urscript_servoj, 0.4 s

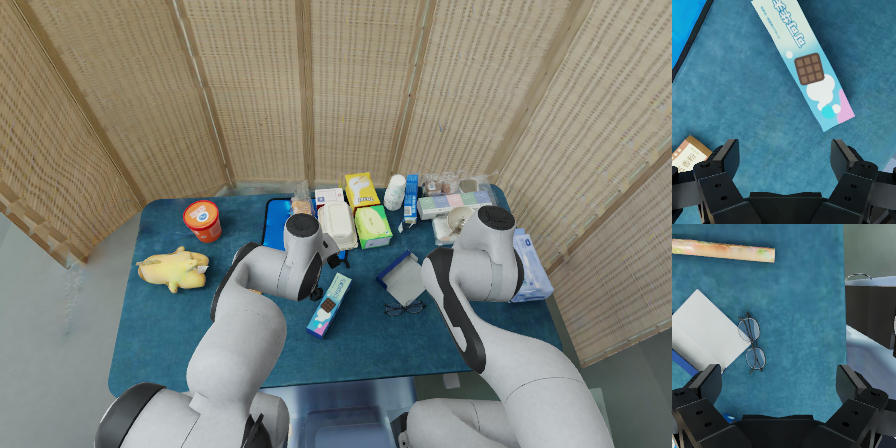R joints -1 -40 -1 -154 -1 113 44, 325 -260 295, -2 0 -100, -100 1 2, 85. L joints 0 -25 -22 -155 -10 132 -3, 356 117 211, 2 2 -100, -82 -57 -2, 68. Camera -84 47 1225, 54 -1 -84, 3 -100 3
servoj([-0.0123, -0.7036, -0.0192, -2.6932, -0.0097, 1.9676, 0.7709]) # right
rq_move(0) # right
servoj([-0.0007, -0.4375, -0.3793, -2.7108, -0.1813, 2.3024, -0.0467]) # left
rq_move(51) # left

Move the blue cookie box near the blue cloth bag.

servoj([0.0454, -0.2085, -0.5255, -2.6327, -0.1665, 2.4405, -0.4483]) # left
